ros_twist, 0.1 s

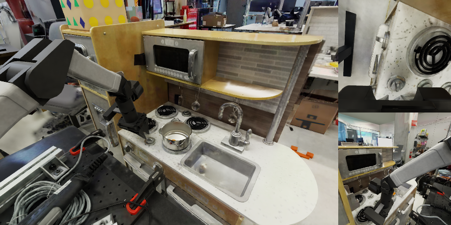R 528 128 121, 21 5 -98, 94 28 21, 25. Camera 202 -311 575, 62 57 -54, 66 -75 -4

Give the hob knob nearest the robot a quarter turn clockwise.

twist: {linear: {x: -0.001, y: -0.001, z: -0.038}, angular: {x: 0.00, y: 0.00, z: 0.00}}
gripper: {position: 0.025}
